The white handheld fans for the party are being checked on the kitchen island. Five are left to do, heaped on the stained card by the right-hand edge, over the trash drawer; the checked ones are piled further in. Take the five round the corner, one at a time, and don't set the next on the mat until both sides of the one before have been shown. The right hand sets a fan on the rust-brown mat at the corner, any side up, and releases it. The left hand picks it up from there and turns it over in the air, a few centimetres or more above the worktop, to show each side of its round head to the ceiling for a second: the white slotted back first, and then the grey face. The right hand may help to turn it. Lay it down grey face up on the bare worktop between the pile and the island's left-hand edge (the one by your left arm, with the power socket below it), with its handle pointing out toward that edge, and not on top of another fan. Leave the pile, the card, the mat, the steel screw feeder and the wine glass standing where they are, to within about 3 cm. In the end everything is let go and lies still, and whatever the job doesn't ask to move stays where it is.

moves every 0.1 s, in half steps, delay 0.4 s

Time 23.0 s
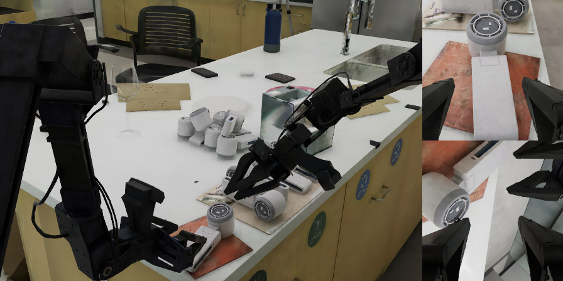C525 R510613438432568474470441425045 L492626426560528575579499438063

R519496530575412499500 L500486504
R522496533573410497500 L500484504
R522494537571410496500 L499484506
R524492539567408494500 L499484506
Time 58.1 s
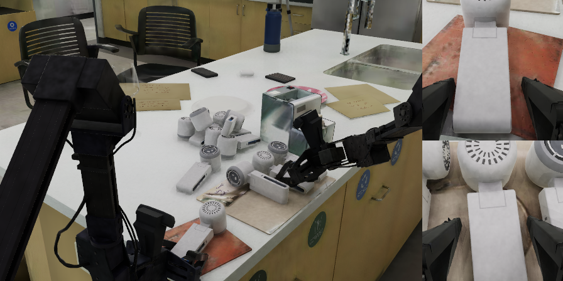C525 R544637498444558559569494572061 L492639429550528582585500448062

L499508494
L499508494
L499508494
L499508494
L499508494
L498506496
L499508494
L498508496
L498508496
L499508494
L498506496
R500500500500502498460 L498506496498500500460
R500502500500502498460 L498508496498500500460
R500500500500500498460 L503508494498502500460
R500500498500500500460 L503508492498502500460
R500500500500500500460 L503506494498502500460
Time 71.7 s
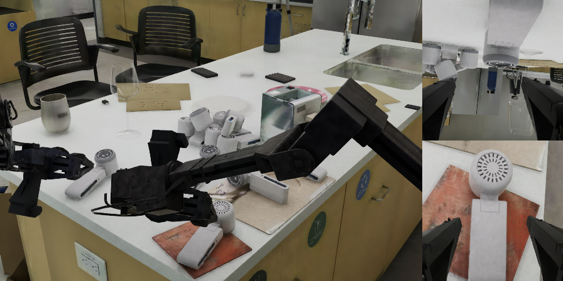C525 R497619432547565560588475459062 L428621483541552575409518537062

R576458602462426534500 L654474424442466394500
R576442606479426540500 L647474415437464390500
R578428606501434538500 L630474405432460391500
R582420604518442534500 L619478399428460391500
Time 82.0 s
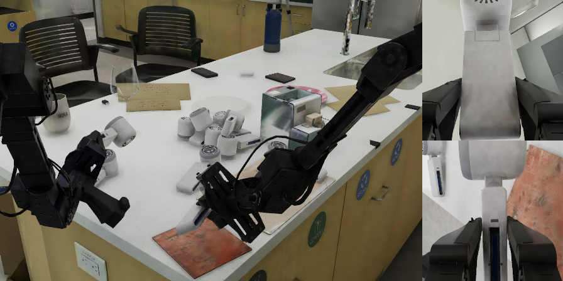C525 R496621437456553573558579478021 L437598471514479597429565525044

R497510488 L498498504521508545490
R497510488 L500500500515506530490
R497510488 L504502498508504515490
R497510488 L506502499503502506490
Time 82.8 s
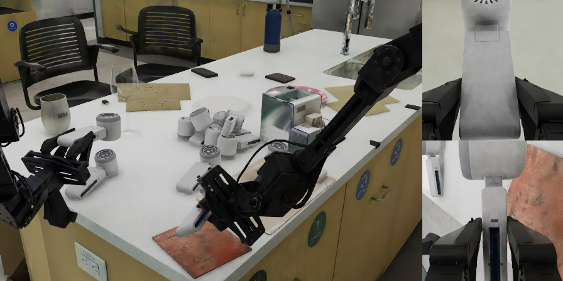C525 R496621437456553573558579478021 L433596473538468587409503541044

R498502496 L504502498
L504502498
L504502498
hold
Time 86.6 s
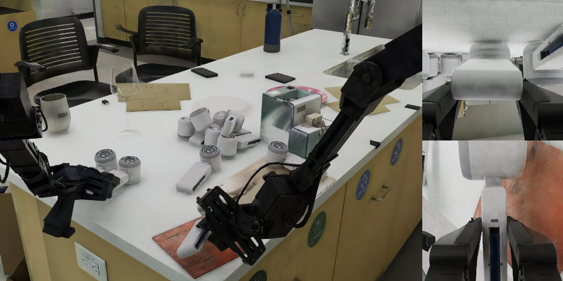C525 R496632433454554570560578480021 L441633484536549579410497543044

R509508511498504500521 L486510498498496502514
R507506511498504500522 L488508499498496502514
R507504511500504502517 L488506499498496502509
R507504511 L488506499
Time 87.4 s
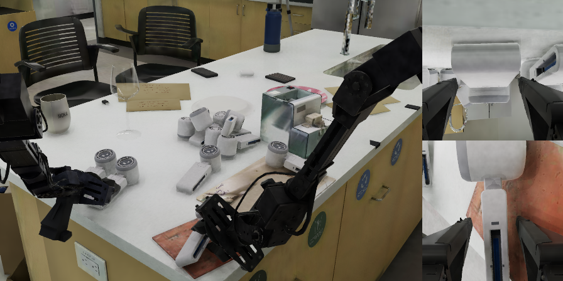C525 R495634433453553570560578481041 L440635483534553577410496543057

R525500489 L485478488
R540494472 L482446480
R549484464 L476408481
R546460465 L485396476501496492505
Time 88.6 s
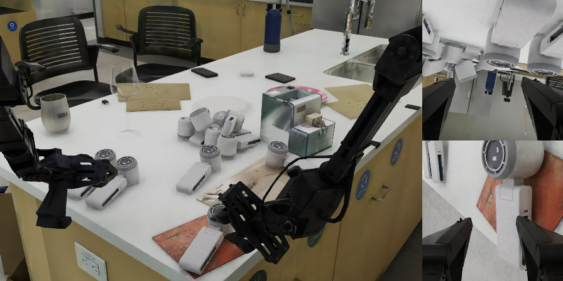C525 R505622427450551570559579485045 L443621472540553575408523532062

R521466627539464478500 L606478422442458392500
R549478633540464471500 L594476419438456392500
R570484635543466463500 L587478414434454391500
R599494633542468455500 L575476414434454395500
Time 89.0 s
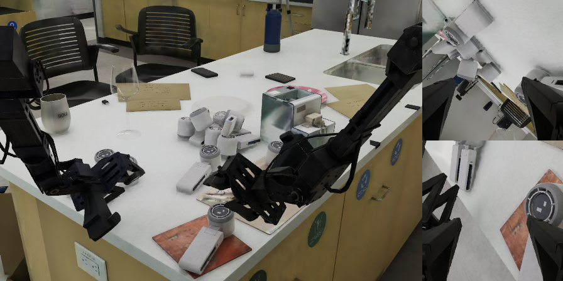C525 R502611444438540568564576513062 L464620460554545571440580495062

R619502631540472448500 L563478413435456400500
R644510624537478444500 L548480415439458406500
R661514618535482442500 L538480418442458413500
R669514603529486443500 L525486424447462421500
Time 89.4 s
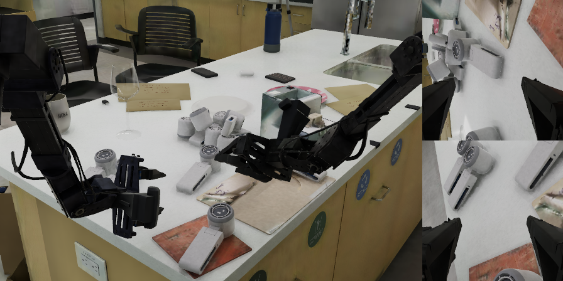C525 R512608466431537562570554546062 L480618445561535571508586450062

R672514593525492445500 L518488432452466428500
R658512577520496452500 L518508452461472441500
R639512565515498457500 L520524470467476452500
R594518558510500471500 L524546489476482467500
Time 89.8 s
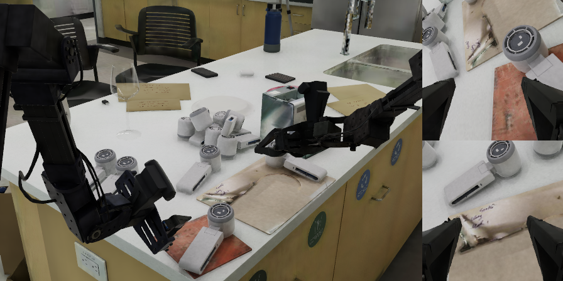C525 R538612486436547561574517565062 L488615431559528575562543435062

R556528553508502481500 L524564501481488478500
R517526542505504491500 L519554506489494489500
R500522534504504498500 L513538510495498495500
R497504526504504500500 L510522503
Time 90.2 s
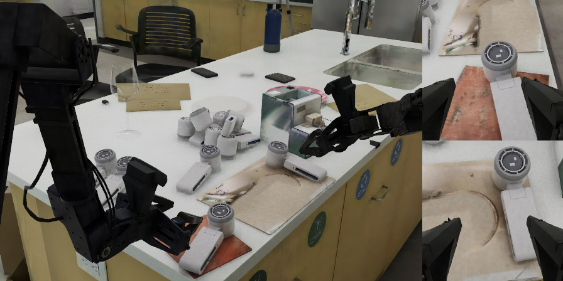C525 R562617497448557563573491568062 L491617426555525579581507442062

R496492518 L506514501
R496486514 L504510497
R498482514504504502500 L503510494
R501484512503506504500 L503510494
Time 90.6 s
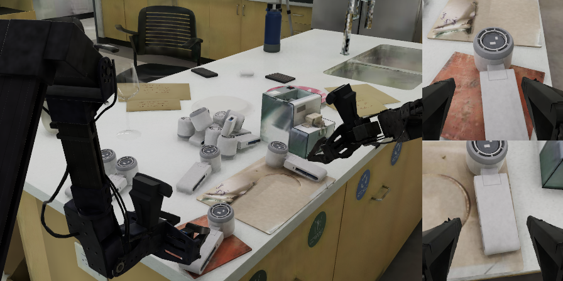C525 R564623501450559564572487568062 L493623428554525580583501444062

R501482512503506504500 L503510494
R501484510 L503510494
R501484510 L503510494
R501488508 L503510494
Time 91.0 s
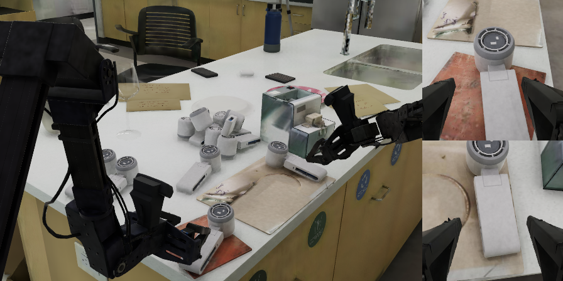C525 R564623502450558564572486568062 L493623428554525580583501444062

R501486510 L503510494
R501488508 L503506494
R501486510 L502504496
R501488508 L502502496
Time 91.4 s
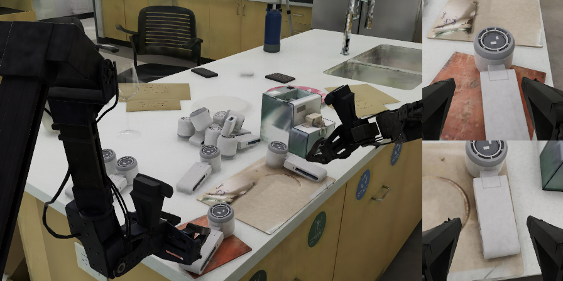C525 R564623502450558564572487568062 L493623428554526580583501444062

R501486510 L502502496
R501486510 L502502496
R501486510 L502502496
R501486510 L502502496
R501486510 L502502496
R501486508
R499492506
R498492504
R498492504
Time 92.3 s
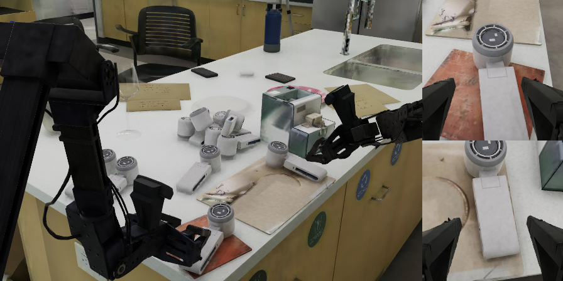C525 R564623502451558565573487567062 L493624428554526580583500444062

R498494502
R498494502
R498494502
R498494502
R498494502
R498494502
R498494502
R498494502
R500494502
R500494502
R497500506 L502504498500496500500
R493504509 L507508495500490500500
R486522514 L513518490500484500500
R482542518 L516526484500480502500
R479552524 L513532490500484502500
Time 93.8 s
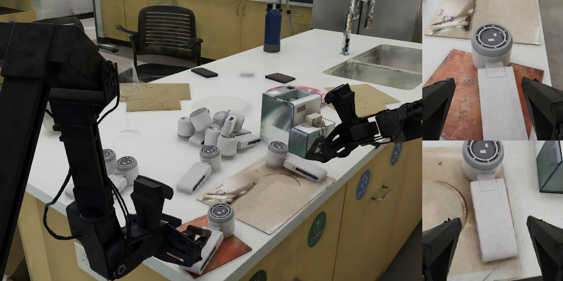C525 R564622503451557566573487567062 L493624428554526580583500444062

R477556525 L511536495500488502500
R477558525 L502536504500492502500
R477556525 L503532512
R481548522 L505530513
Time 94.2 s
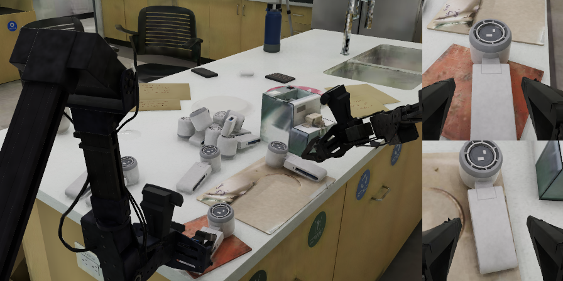C525 R561625507451556566574486566062 L497628426546526585588499452062

R484540518 L505528513
R491526511 L505520511
R498520504 L505514509
R500512500 L503506506
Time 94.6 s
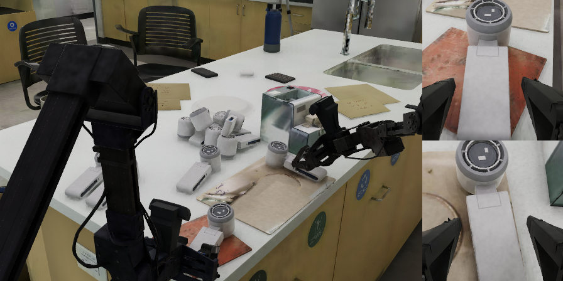C525 R556633512450556566574487566062 L497634427543527586590498456062

R502510498 L503502504
R502510498
R502510498
R502510498
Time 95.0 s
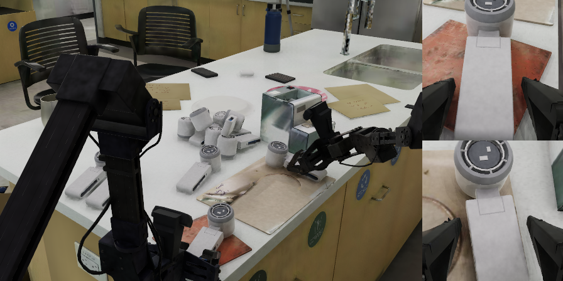C525 R555636513450556566573486567062 L497637428543527586590498456062

R502508498
R502508498
R502508498
R502504498
hold
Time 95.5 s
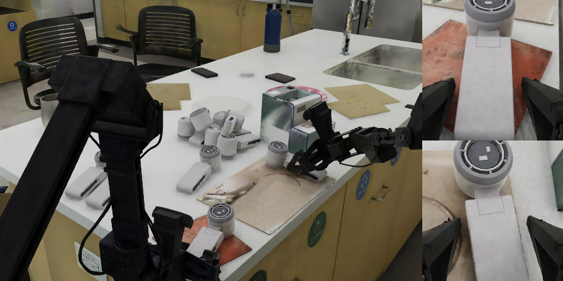C525 R555636513451556566573486567062 L498637428543527586590499456062

hold
hold
hold
hold
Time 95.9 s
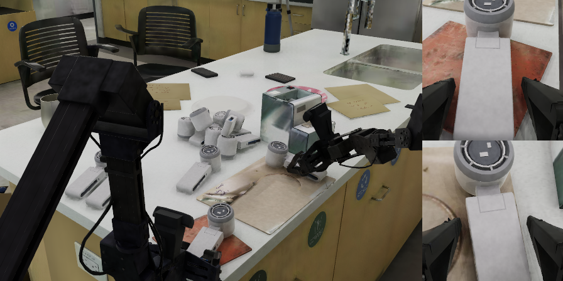C525 R555637513451557566573487567062 L498637428543526586590499456062

hold
R502504500 L500500500500500500460
R502506500 L500500500500500500460
R500510498 L500500500500500500460
R500510498 L500500500500500500460
R500508498 L500500500500500500460
R502508498 L500500500500500500460
R500506498498500498460 L498496500
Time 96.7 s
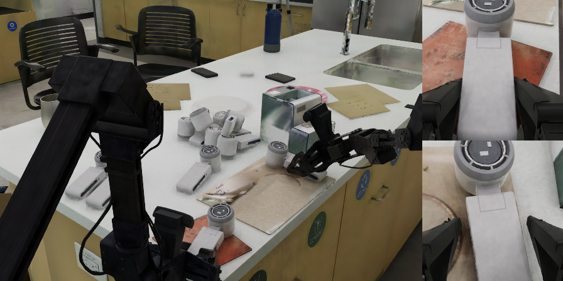C525 R555637513451557566573487567062 L498637428543526586590499456044

R502506498498500498460 L498494498
R502506498498500500460 L495474493
R502506498498500500460 L491450491
R502506498498500500460 L481420494507498513490
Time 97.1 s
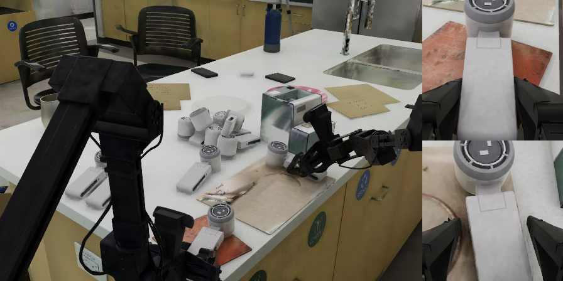C525 R555637513451557566574487566050 L498637428543526586590499456044

R502506498 L474400499513496524490
R502504498 L463398506520494539490
R502502498 L459404509524492551490
R502482496 L455426519530490566490
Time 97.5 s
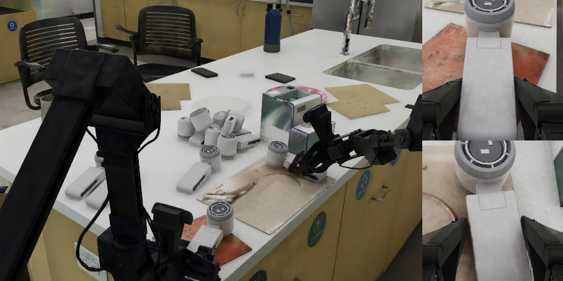C525 R555638513451557566574487566049 L497632427542528586589502455044

R503460492 L453446527535488577490
R505434491 L448458534540488587490
R505408493502500498460 L445456542545486594490
R504396498506500499460 L442456549550488601490
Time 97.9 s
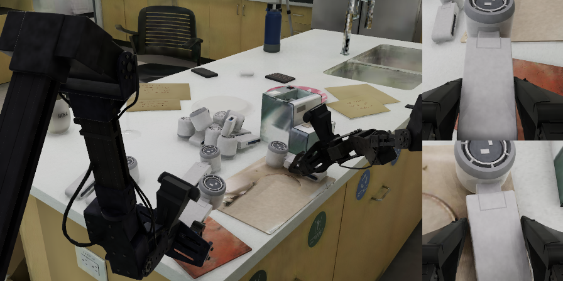C525 R555638513451557566574487566049 L491618429532527591586532460044

R504404500506500501460 L440460549552488605490
R504432500 L434460550553490609490
R504454502 L427460552555490609490
R503464504 L432462550556494607490
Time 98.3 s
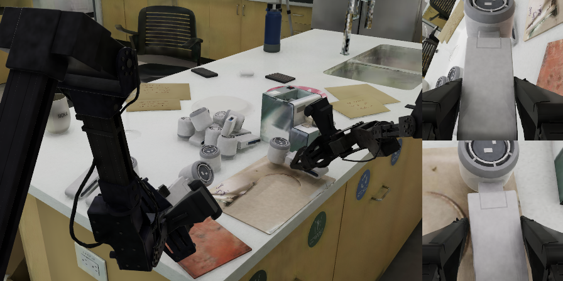C525 R555632510451559564574488567047 L482611434515516598550584479044

R503468504 L436462549556498605490
R505468507 L440462545554502601490
R503466506 L443464541551502597490
R505468507 L449466536546504588490
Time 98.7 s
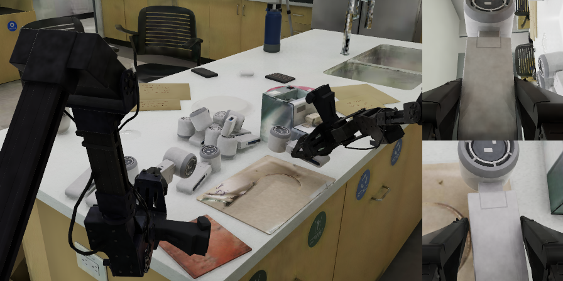C525 R555625510451559564573488567047 L472605443509490599480597511044

R505466507 L458472533543506582490
R505466507 L466474528536508569490
R505466507 L471478525529508558490
R505466507 L478482519521506541490
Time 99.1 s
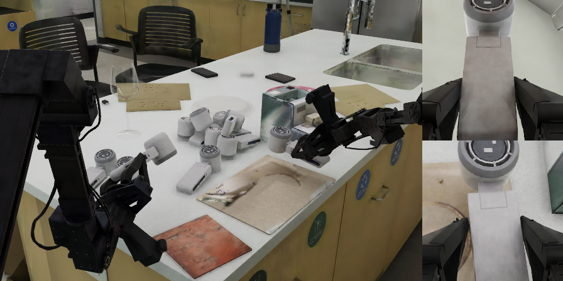C525 R555626509451559564573488567047 L461599451526468591422549539044

R505466507 L482488514515504528490
R503474506 L489492507508502515490
R502478504 L491492505505500507490
R502480504 L492492503
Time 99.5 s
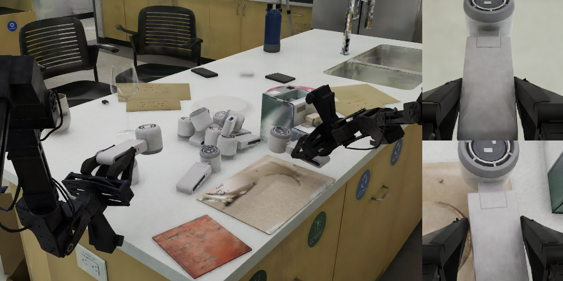C525 R555625510451559564573488567047 L457596456543465583413508549044

R502480504 L490492503
R502480504 L489492505
R502480504 L489492505
R502480504 L489492505
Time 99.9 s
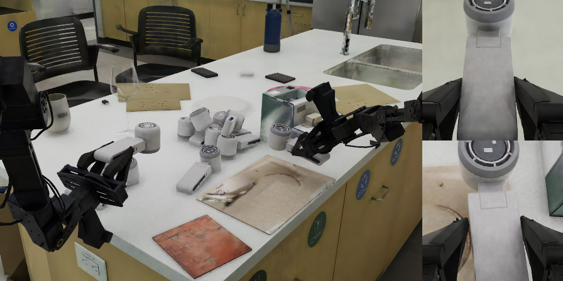C525 R555624510451558565573488567047 L457596456547465581414501550044

R502482504 L490494503
R502488502 L490494503
R502494500 L490494503
L490494503
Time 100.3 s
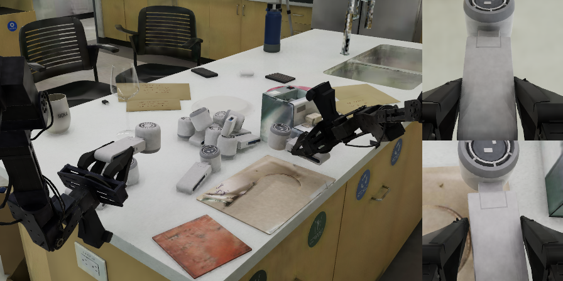C525 R555623510451558565573488567047 L457596456547465581414500550044

L490494503
L490494503
L494494503
L498496502
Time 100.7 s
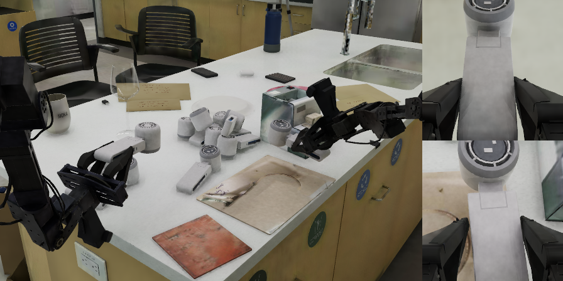C525 R555621510451557565573487567047 L456596456547465581414500550044

L500496500
hold
hold
hold
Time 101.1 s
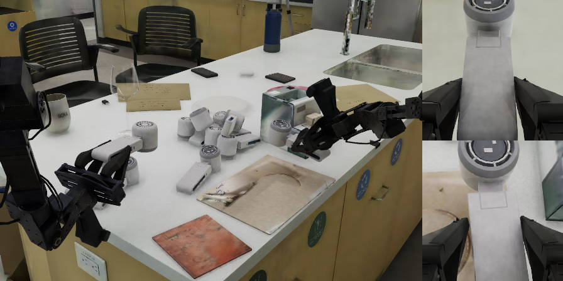C525 R555621510451557565573487567047 L455595457546465581413500550044

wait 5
R491496505502502500490 L500498502495500493490
R483492508504504500490 L500498504492498485490
R460482515507512505490 L497502508483498470490
R435472520511516507490 L499504510477498457490
R405462521515522512490 L500508514469500440490
R389456519516526514490 L498508516462500431490
R382450510516534516490 L496508520455498418490
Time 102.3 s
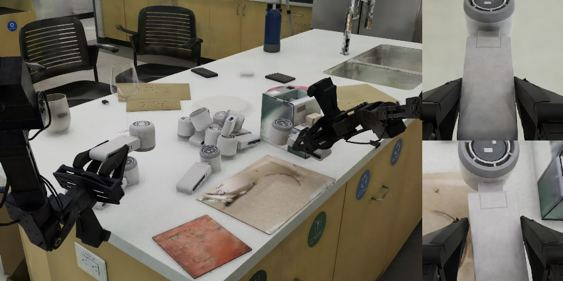C525 R556620512453556569576486563047 L453596457541464584413510548044

R383448502516540518490 L493506523452498412490
R387452485514544520490 L493508523447498401490
R387456470510546519490 L491510525446498397490
R394470445504550517490 L491512525442498392490
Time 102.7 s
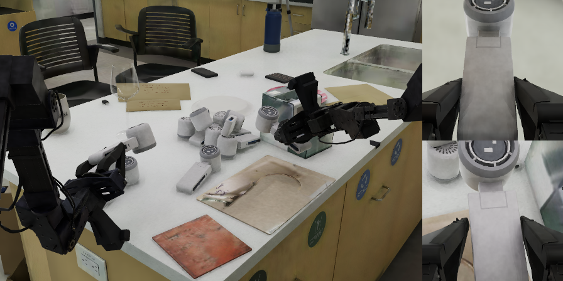C525 R541614516463546580587487548047 L451599460526471592427556539044

R398478425500552518490 L491514525441500390490
R405482402496554516490 L493514523441502388490
R413492383493554511490 L493514521441502390490
R422502362487550507490 L487508525444502397490
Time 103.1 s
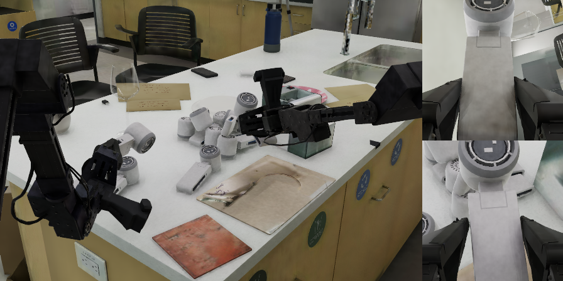C525 R524608512484538591598496519047 L449602465512492599479597510044

R427504348485548504490 L485502528447504401490
R439506338484546500490 L487500527452504410490
R448506331482542498490 L489498525457506418490
R455500336483536494490 L491498523464506429490
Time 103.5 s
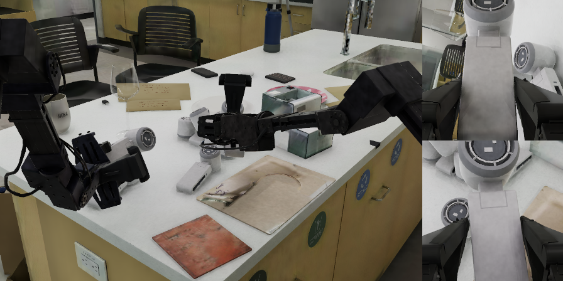C525 R510609492512544589599503485047 L449607468518521596549583473044

R463498340483532492490 L494506519467508438490
R473518356485528488490 L496514514471508452490
R479532373487522488490 L497512510478506463490
R485552404491516489490 L497508508486504480490
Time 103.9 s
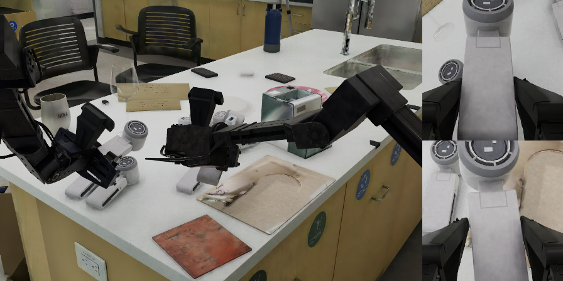C525 R502612463536555575591499458047 L446607472535532588584532455044

R491574426495510489490 L499506506493502491490
R497580457497504490490 L499504506
R500570480499500490490 L499504506
R501548492501498492490 L497502506
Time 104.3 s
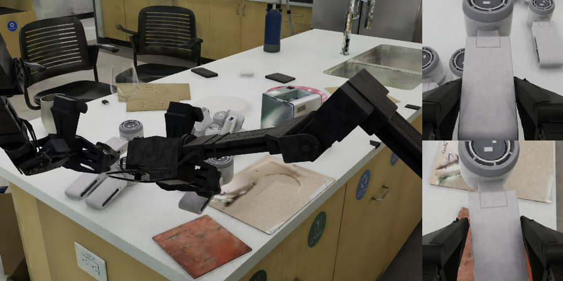C525 R498614440549560563583490445047 L446609473547534582587502450044

R498530496503498494490 L497500506
R496520498505498495490 L497502506
R496520498505496495490 L497500506
R498520498503496494490 L497502506
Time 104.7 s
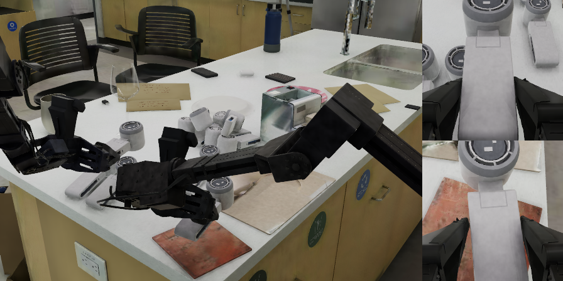C525 R499623435552561559581487442047 L446609473547534581586500449044

R496518498503496492490 L497502506
R498518496503496492490 L497502506
R498518496503496492490 L497502506
R498516498503496492490 L497502506
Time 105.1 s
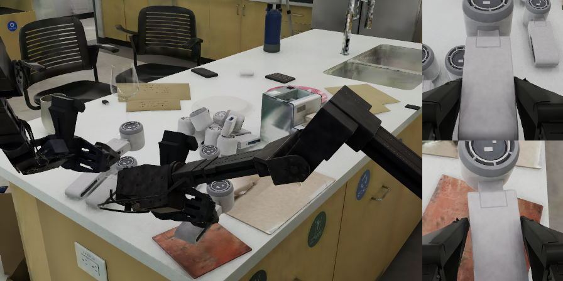C525 R498624435552561559581488442047 L446609473547534581586500449044

R498516498503496492490 L498500504
R498518496503496492490
R498518496503496492490
R498516498503496492490
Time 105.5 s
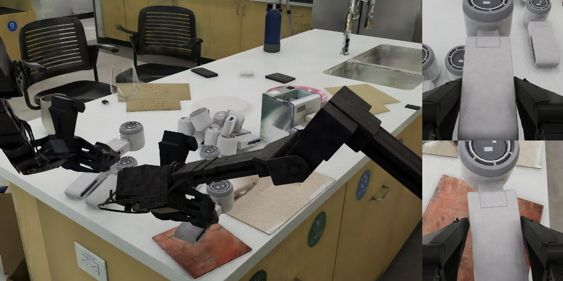C525 R498624435552561559580487442047 L446609473547534581586500449044

R498516498503496492490
R498520496503496492490 L502514498496500502490
R498522496503496492490 L507528493494500503490
R498534496505496493490 L518558488487502509490
R497546496505496491490 L530584487483504510490
R498560498505494489490 L540602489483506510506
R497566496507494489490 L543602497487506510500
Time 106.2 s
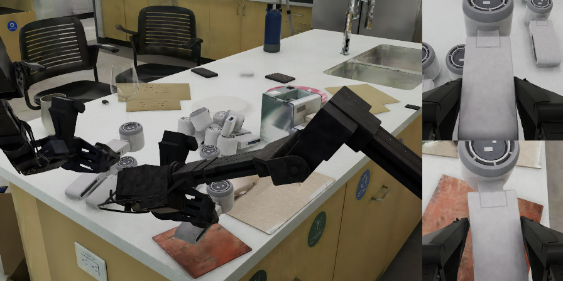C525 R498624435552561559580487442047 L445611473547536581587500450044

R495568495507492489490 L530592500493504507500
R493566493507492491490 L518580502
R493556493507492491490 L510554499
R493546493507494493490 L504536497
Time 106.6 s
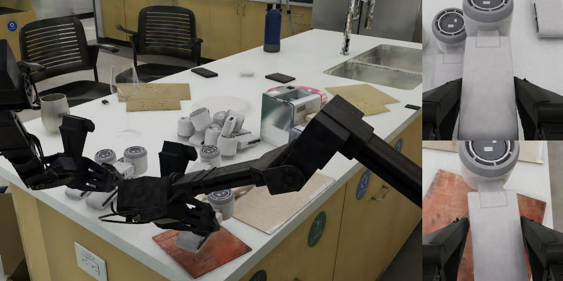C525 R499631435554559560580486442047 L449627472545546577586499450044

R493532495507494493490 L505522495
R495526495505494495490 L503522492
R495526493503494494516 L503520492496502502514
R497526494503494494517 L503520490496502502514
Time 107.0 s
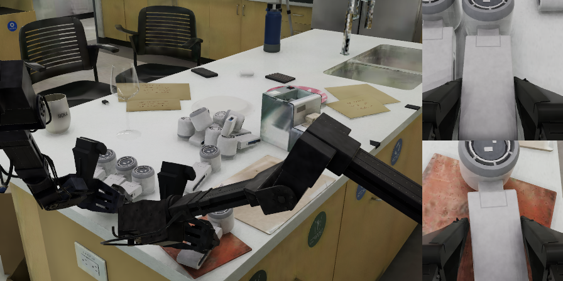C525 R499638435554557562580486442047 L451636473545546576586500449044

R497524494503494494514 L501520490496500502509
R499522494503496494500 L497518492
R499522492503496492500 L497518492
R499522492503496492500 L497516492
